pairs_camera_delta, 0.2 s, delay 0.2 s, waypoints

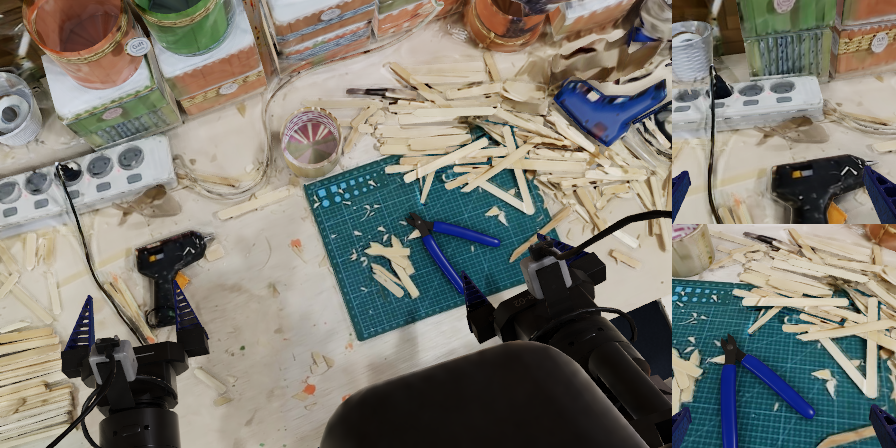R 205 41 1026, -37 -60 71, 90 -43 10, 103. L -247 87 1026, -17 -88 45, 98 -17 4, 103. Camera 1119, 0 -20 -98

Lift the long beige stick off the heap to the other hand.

R: position x=+1 y=-45 z=+12 rotation rx=-2.6 ry=+3.8 rz=-14.0 grip=-14 | L: position x=+0 y=-2 z=-10 rotation rx=-15.2 ry=+2.7 rz=-0.7 grip=-16
